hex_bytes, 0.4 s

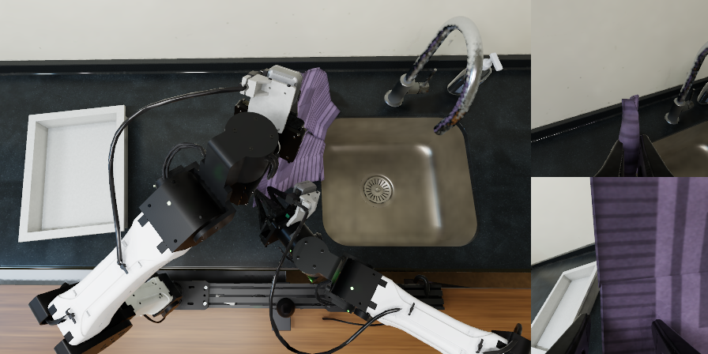R -18 650 127, -59 22 78, 72 59 37, 34. L 26 460 243, 44 33 84, 89 1 -46, 11. Camera 915, -3 97 24, 100 3 0

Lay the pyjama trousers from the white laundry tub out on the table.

7FD8028027FB7FD80BFFF800800800800800800FFF
